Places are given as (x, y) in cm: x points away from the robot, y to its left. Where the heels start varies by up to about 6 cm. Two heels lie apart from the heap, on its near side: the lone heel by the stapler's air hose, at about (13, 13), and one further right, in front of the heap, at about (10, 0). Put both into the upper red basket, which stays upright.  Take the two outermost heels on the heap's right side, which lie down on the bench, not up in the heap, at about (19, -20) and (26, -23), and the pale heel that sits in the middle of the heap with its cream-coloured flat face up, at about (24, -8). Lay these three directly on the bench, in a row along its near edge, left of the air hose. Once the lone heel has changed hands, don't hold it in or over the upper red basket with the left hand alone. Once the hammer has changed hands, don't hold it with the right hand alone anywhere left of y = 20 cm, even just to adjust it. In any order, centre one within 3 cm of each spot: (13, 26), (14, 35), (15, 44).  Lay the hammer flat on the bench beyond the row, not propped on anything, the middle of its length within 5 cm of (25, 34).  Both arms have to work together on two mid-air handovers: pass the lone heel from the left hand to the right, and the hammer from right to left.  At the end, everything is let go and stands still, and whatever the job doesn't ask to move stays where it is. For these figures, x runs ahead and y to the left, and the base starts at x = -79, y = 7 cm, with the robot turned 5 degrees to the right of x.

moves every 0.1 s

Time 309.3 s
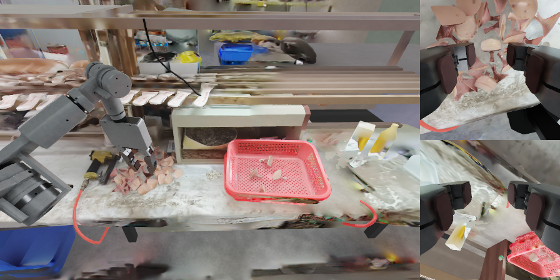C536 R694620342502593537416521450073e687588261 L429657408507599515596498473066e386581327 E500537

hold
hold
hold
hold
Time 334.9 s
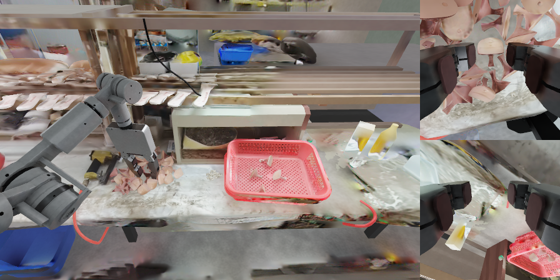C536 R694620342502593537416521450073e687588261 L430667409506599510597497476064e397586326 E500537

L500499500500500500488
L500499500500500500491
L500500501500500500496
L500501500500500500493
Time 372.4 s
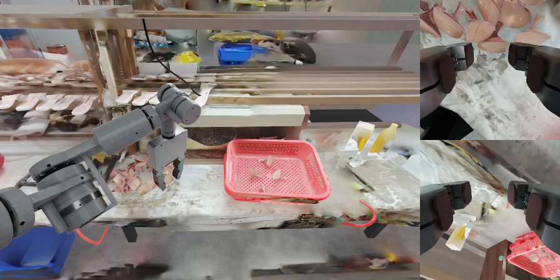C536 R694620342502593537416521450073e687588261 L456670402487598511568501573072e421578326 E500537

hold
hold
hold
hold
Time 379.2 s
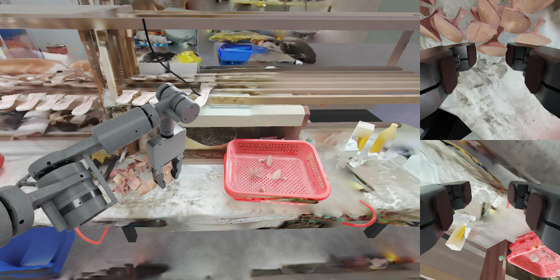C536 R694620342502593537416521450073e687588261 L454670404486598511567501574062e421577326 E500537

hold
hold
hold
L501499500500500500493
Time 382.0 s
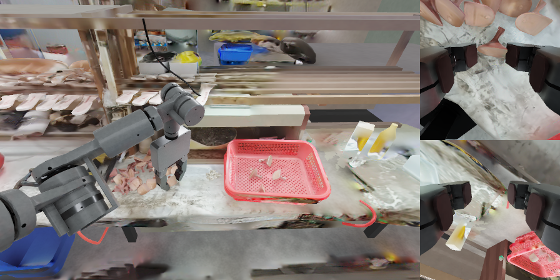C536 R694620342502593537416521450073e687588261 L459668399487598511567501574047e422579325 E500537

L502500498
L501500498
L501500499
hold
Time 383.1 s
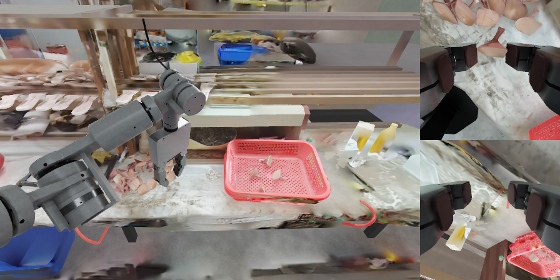C536 R694620342502593537416521450073e687588261 L459656395486598512562500578047e421577326 E500537

L476471485504485500500
L471475482505484501500
L469476482505483501500e478509502
L470476482505483500500e480506502
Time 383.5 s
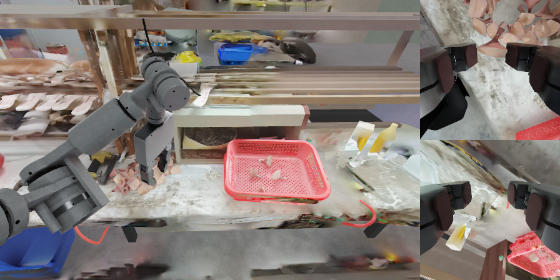C536 R694620342502593537416521450073e687588261 L446645387481597515540494591047e414581326 E500537

L482485491503491500500
L497496498
hold
hold
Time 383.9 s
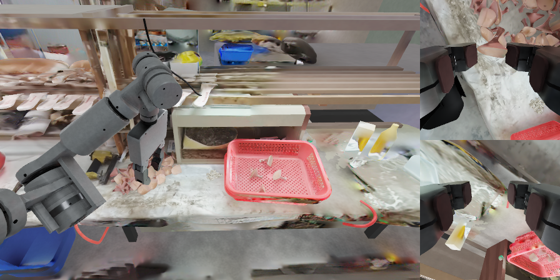C536 R694620342502593537416521450073e687588261 L444642385481597516536492593047e410582327 E500537

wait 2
L491503502499499500500e494501500
L467510505498494500500e480505501
L435518507496489500500e460510500
L406524506495485499500e443512498
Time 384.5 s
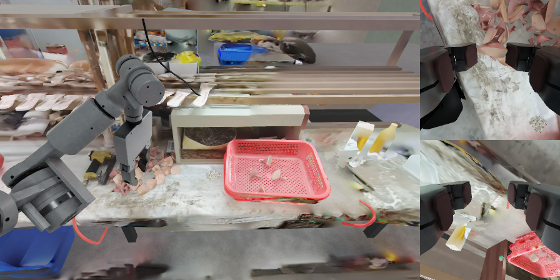C536 R694620342502593537416521450073e687588261 L425647388480597509526496597047e399584326 E500537

L385525501494481499500e430512493
L371523493495479499500e424509486
L364516485496478500500e421506479
L366510477497478500500e425501474
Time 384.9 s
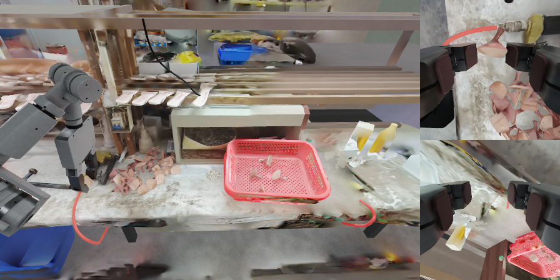C536 R694620342502593537416521450073e687588261 L371655384480598496496503600047e369587320 E500537

L378502472499480501500e432498471
L396497470500483501500e443496471
L421495474500487501500e458495476
L453496483501492501500e476497485
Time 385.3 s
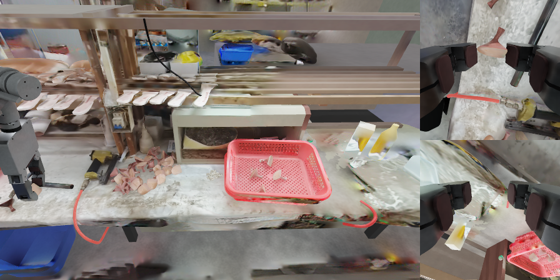C536 R694620342502593537416521450073e687588261 L333654373480598492474503596047e348586310 E500537

L481498493e490499493
L496500499
hold
hold
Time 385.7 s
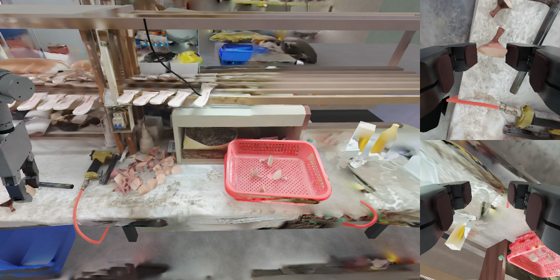C536 R694620342502593537416521450073e687588261 L330654372480598492473502596047e346586309 E500537

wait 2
L500506500
L499512500
L498515499
L498515499
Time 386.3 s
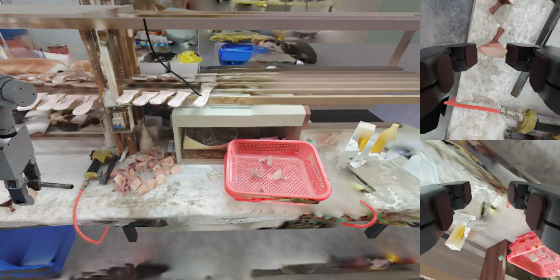C536 R694620342502593537416521450073e687588261 L330659372481598492473503596047e346588308 E500537

L498514500499500499500
L498514500
L498514500
L499514500
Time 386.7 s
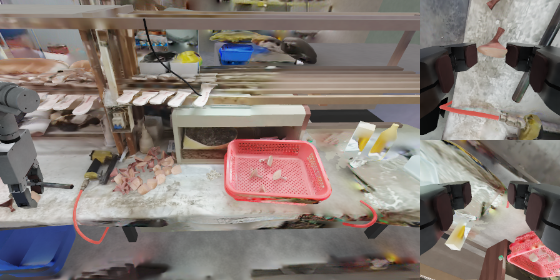C536 R694620342502593537416521450073e687588261 L329665373481598492473503596047e345590307 E500537

L498513499
L497514498
L498509498
L499503499500501500532
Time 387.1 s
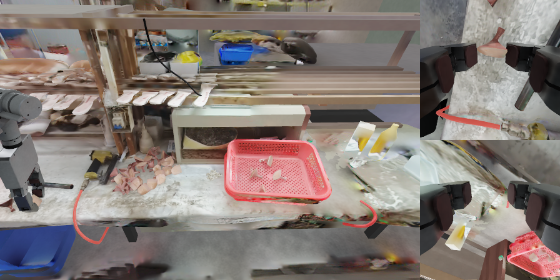C536 R694620342502593537416521450073e687588261 L328669372481598491473503596057e345592305 E500537

L500500500500501500532
L500500500500500500510
hold
L505480501
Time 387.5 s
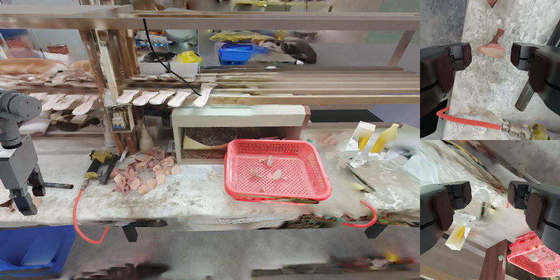C536 R694620342502593537416521450073e687588261 L328668372481598491473504596078e345592306 E500537

L510460503
L520457504501506500500
L530463500501512500500
L535468498502516500500
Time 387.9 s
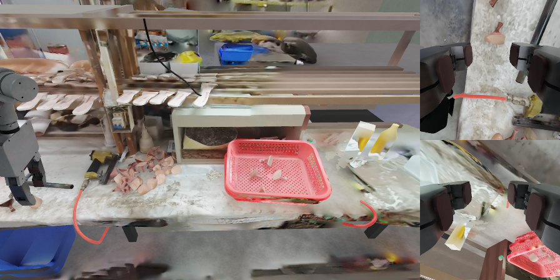C536 R694620342502593537416521450073e687588261 L338652372480598494484503599076e347587309 E500537

L538470498502517499500
L539471497502517499500
L539470497502517499500
L539470497502517500500
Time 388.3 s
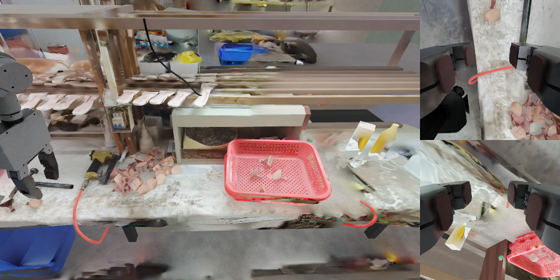C536 R694620342502593537416521450073e687588261 L354639370481598501509501600077e351586312 E500537

L539470497502517500500
L539471497502518499500
L539470497502518499500
L523482498502510500500
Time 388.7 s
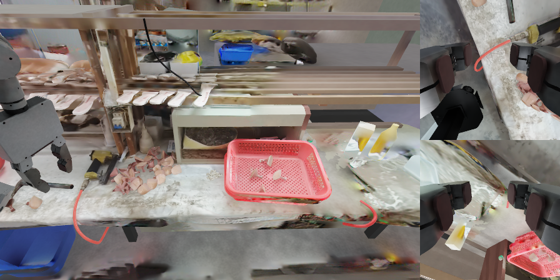C536 R694620342502593537416521450073e687588261 L370628368483598508533498594077e357582316 E500537

L506495501
hold
hold
hold
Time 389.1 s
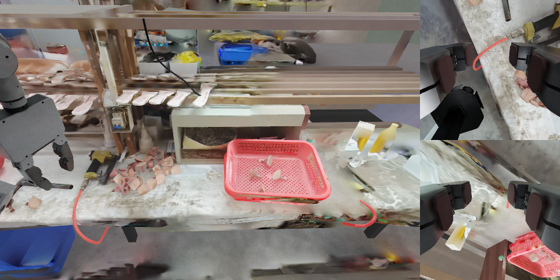C536 R694620342502593537416521450073e687588261 L371627368483598509535497594076e357582317 E500537

hold
hold
hold
L507502504499501499500e504499502
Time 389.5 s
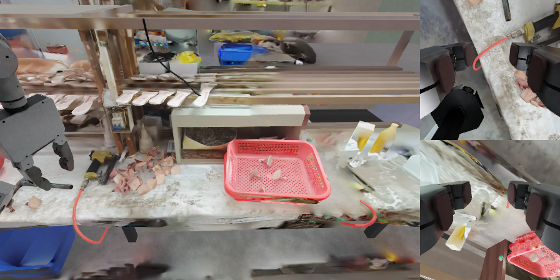C536 R694620342502593537416521450073e687588261 L371627369483598509535497594078e359582318 E500537

L527509515499504497500e515500508
L553518528498508495500e529501513
L576524538498512495500e543499518
L593528543499515495500e554497519
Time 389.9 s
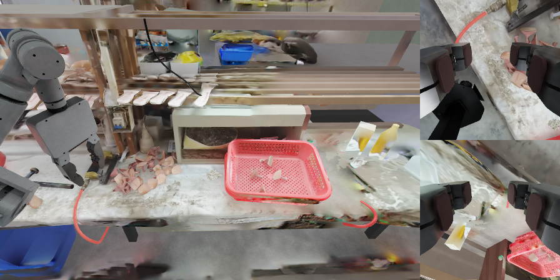C536 R694620342502593537416521450073e687588261 L396636382491599509547497588077e372582323 E500537

L603530544499517496500e562495518
L606530542501518498500e567491515
L604527538503519500500e568489510
L596524532504519502500e566488505
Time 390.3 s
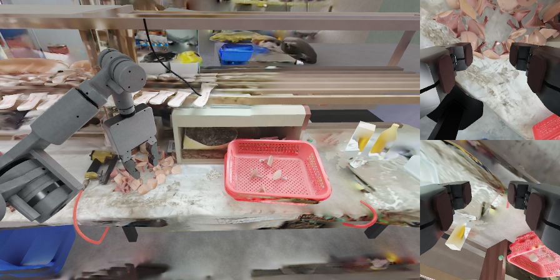C536 R694620342502593537416521450073e687588261 L439648400496599513569493572076e398578328 E500537

L585519527505517503500e561487500
L570513521506515503500e551488497
L551508515505511503500e537491496
L530505508503507502500e523493497
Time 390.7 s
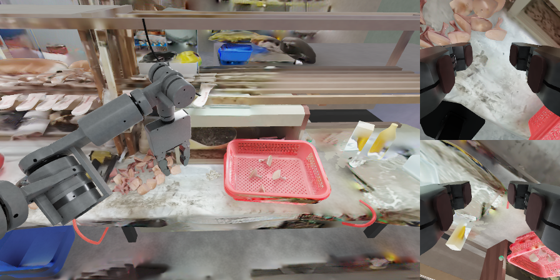C536 R694620342502593537416521450073e687588261 L465653408496598521582491556077e417574327 E500537

L512501502501503501500e509497499
L502500500
hold
hold
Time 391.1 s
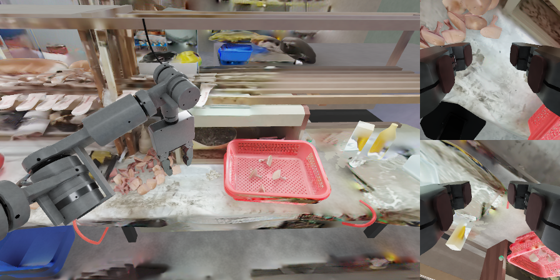C536 R694620342502593537416521450073e687588261 L466653408495597522583492555077e419573327 E500537

hold
hold
hold
hold
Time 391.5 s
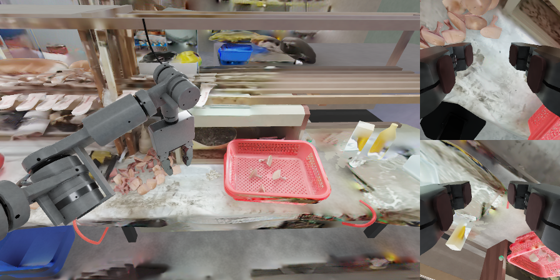C536 R694620342502593537416521450073e687588261 L466653408495597522583492555076e419573327 E500537

hold
hold
hold
hold
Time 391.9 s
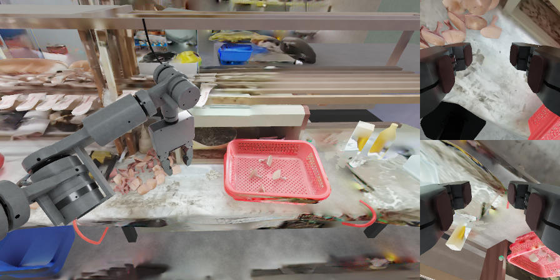C536 R694620342502593537416521450073e687588261 L466653408495597522583492555078e419573327 E500537

hold
hold
hold
hold
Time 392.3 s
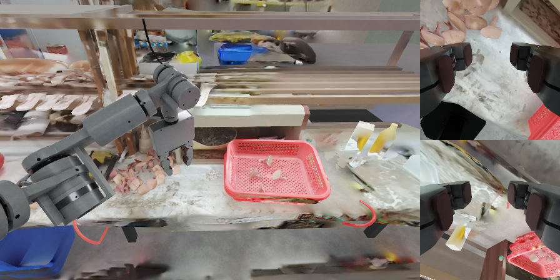C536 R694620342502593537416521450073e687588261 L466653408495597522583492555077e419573327 E500537

hold
hold
hold
hold
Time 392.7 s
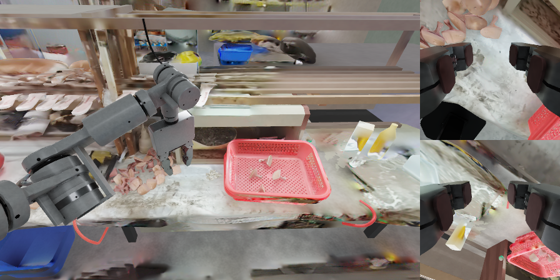C536 R694620342502593537416521450073e687588261 L466653408495597522583492555076e419573327 E500537

hold
hold
hold
hold
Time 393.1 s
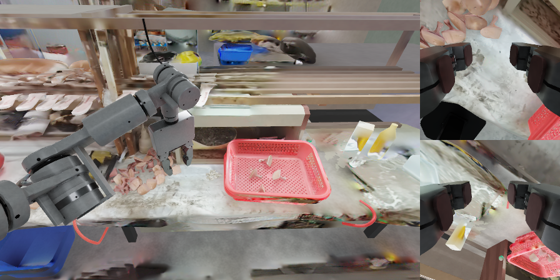C536 R694620342502593537416521450073e687588261 L466653408495597522583492555078e419573327 E500537

hold
hold
hold
hold
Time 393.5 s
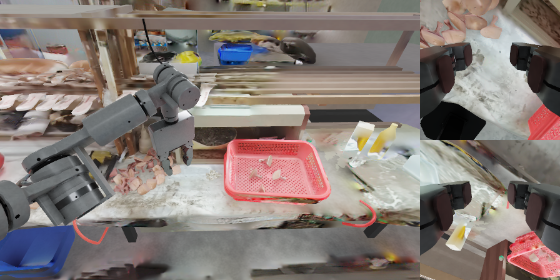C536 R694620342502593537416521450073e687588261 L466653408495597522583492555077e419573327 E500537

hold
hold
hold
hold
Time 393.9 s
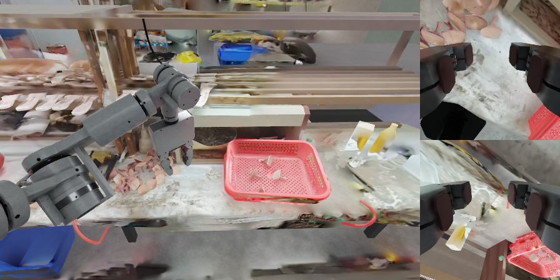C536 R694620342502593537416521450073e687588261 L466653408495597522583492555076e419573327 E500537

hold
hold
hold
hold
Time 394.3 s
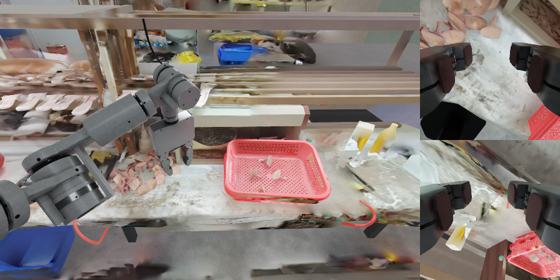C536 R694620342502593537416521450073e687588261 L466653408495597522583492555078e419573327 E500537

hold
hold
hold
hold
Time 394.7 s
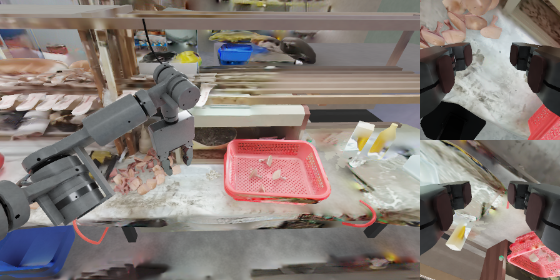C536 R694620342502593537416521450073e687588261 L466653408495597522583492555077e419573327 E500537

hold
hold
hold
hold
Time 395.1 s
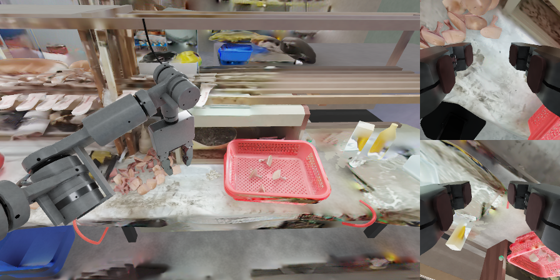C536 R694620342502593537416521450073e687588261 L466653408495597522583492555076e419573327 E500537

hold
hold
hold
hold
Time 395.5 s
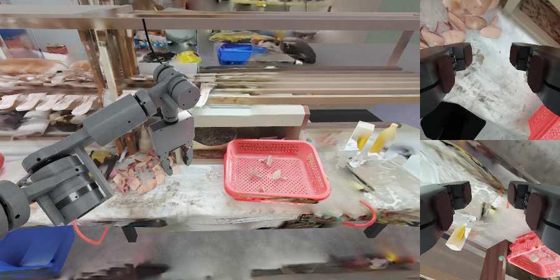C536 R694620342502593537416521450073e687588261 L466653408495597522583492555078e419573327 E500537

hold
hold
hold
hold
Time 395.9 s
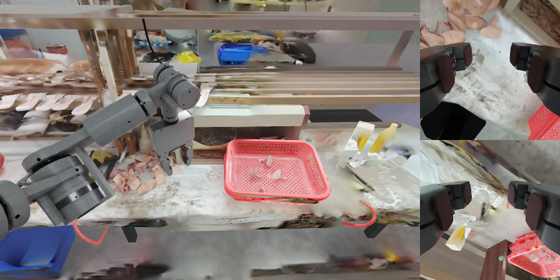C536 R694620342502593537416521450073e687588261 L466653408495597522583492555077e419573327 E500537

hold
hold
hold
hold
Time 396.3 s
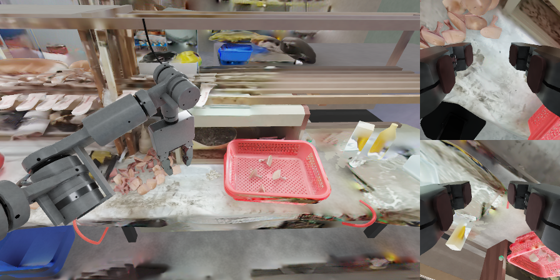C536 R694620342502593537416521450073e687588261 L466653408495597522583492555076e419573327 E500537

hold
hold
hold
hold
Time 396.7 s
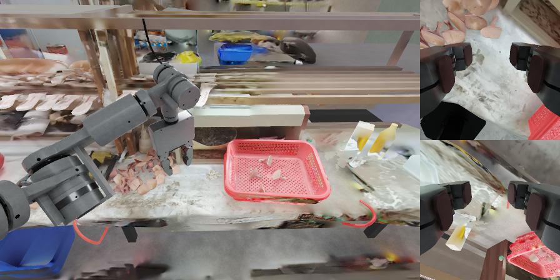C536 R694620342502593537416521450073e687588261 L466653408495597522583492555078e419573327 E500537

hold
hold
L500505502
L500511503
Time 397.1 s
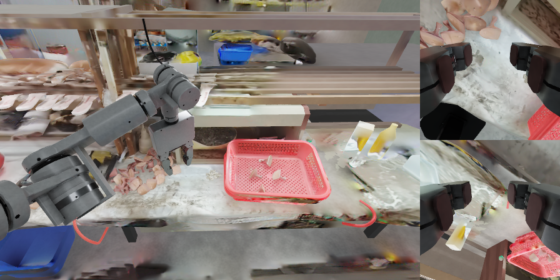C536 R694620342502593537416521450073e687588261 L466654409495597522583492555077e419573327 E500537

L499514504
L499515504499499500500
L499514503
L499513503
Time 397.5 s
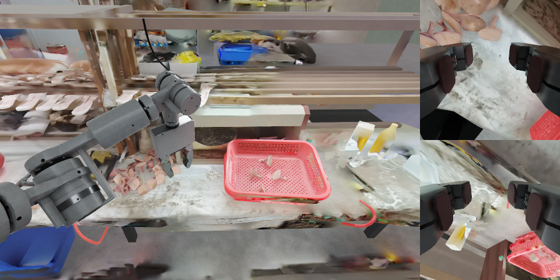C536 R694620342502593537416521450073e687588261 L466660411495598522582492556077e420575326 E500537

L500508502
L500509501
L499511502
L499513502
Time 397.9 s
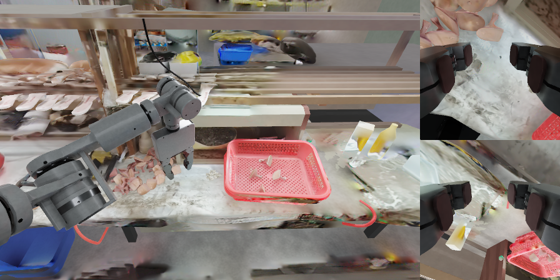C536 R694620342502593537416521450073e687588261 L466664412495598521583492556078e420576326 E500537

L499511502
L499507501
L500507501
L500508502
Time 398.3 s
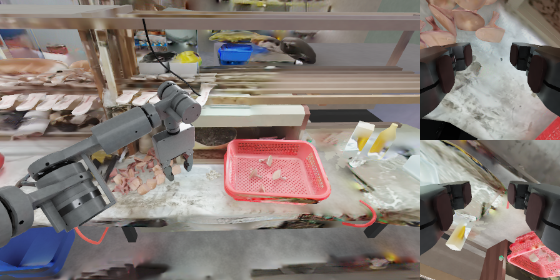C536 R694620342502593537416521450073e687588261 L466667413495598521582492556077e420577326 E500537

L499507501
L498503502
L497501504
L497500505
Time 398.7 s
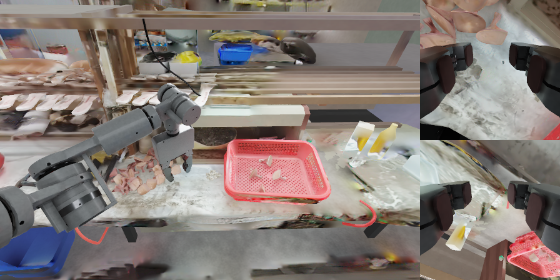C536 R694620342502593537416521450073e687588261 L465669414495598521583492556077e421577326 E500537

L497500505
L497500504
L497500503
L499500502
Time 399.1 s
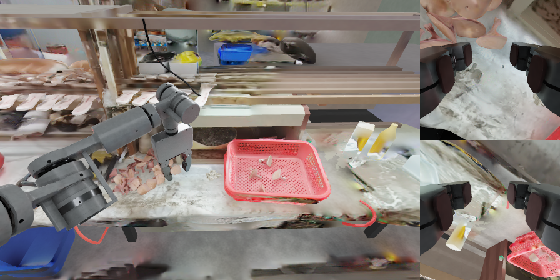C536 R694620342502593537416521450073e687588261 L463669415495598521583492556078e421576326 E500537

L499500502
L499500503
L498500503
L498499502
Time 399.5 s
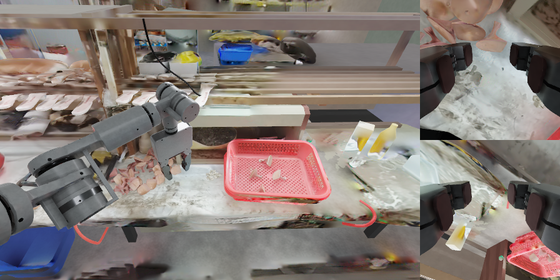C536 R694620342502593537416521450073e687588261 L463669416495598521583492556076e421575326 E500537

L499499502
L499500502
L499500502
L499500502
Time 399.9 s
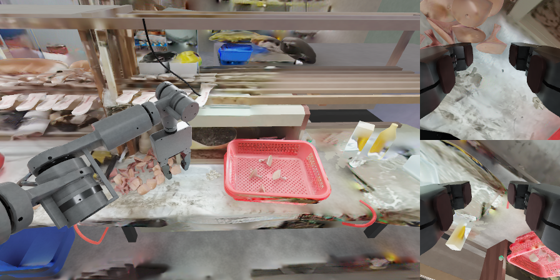C536 R694620342502593537416521450073e687588261 L462669417495598521583492556077e422574326 E500537

L499500502
L499500502
L498500502
L498500502
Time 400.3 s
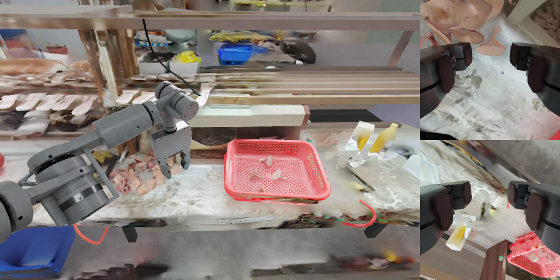C536 R694620342502593537416521450073e687588261 L462669418495598521583492556078e422573326 E500537

L499500502
hold
hold
hold
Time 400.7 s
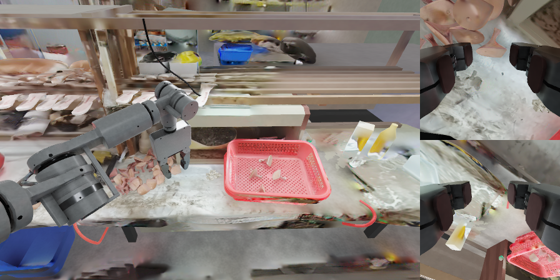C536 R694620342502593537416521450073e687588261 L461669418495598521583492556076e422572326 E500537

hold
hold
hold
hold
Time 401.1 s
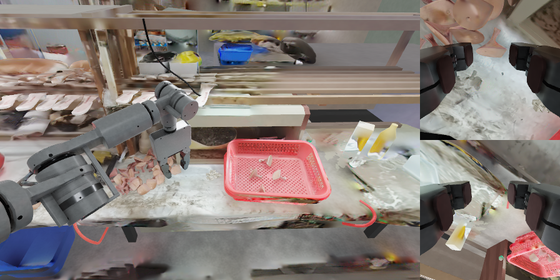C536 R694620342502593537416521450073e687588261 L461669418495598521583492556077e422572326 E500537

hold
hold
hold
hold
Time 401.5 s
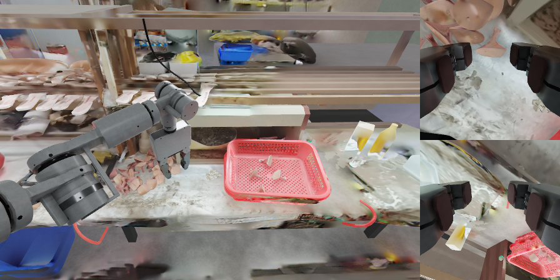C536 R694620342502593537416521450073e687588261 L461669418495598521583492556078e422572326 E500537

hold
hold
hold
hold
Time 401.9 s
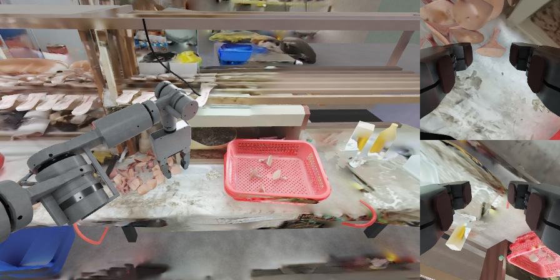C536 R694620342502593537416521450073e687588261 L461669418495598521583492556076e422572326 E500537

hold
hold
hold
hold
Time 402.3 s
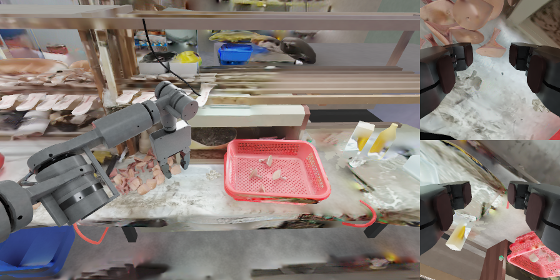C536 R694620342502593537416521450073e687588261 L461669418495598521583492556077e422572326 E500537

hold
hold
hold
hold
